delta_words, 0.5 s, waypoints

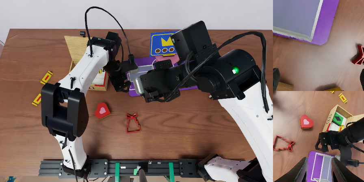R 29 440 180, -67 73 10, -29 -39 88, 28. L -55 677 295, 31 95 -11, 38 -23 -90, 94. Camera 793, 1 94 35, 100 -1 0

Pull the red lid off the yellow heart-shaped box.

R right 0 open 1 L left 64 down 28 near 77 tipnear 6 ccw 1 tipleft 40 open 1
